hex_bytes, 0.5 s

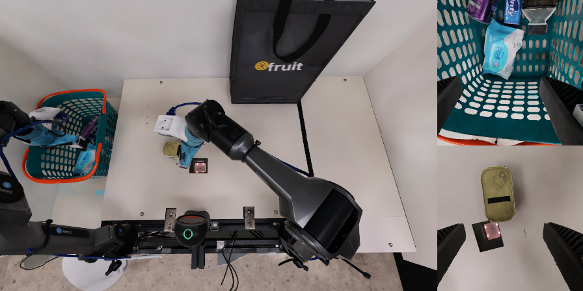R -102 537 175, -32 94 10, 23 -3 97, 93. L -564 613 186, -14 99 -2, 99 14 -2, 92. Camera 812, 0 95 30, 100 0 0

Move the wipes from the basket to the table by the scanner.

83D7E993984F7A87B10008527E6A6C80166F9F8002
